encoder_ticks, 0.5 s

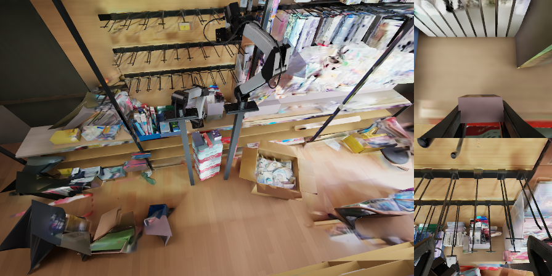R joints 24 53 66 -49 20 13, 274 -132 806, 83 -1 -55, 0 -100 2, 98. L joints -34 205 83 63 -21 -30, 283 71 71, 60 3 -80, 3 -100 -1, 36. Camera -742 163 1234, 59 -11 -80, -18 -98 0
2318,2650,2794,1495,2272,2194,98,1656,4381,2997,2763,1804,1705,36

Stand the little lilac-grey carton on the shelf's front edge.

2318,2650,2794,1495,2272,2194,98,1664,4426,3041,2743,1822,1695,32
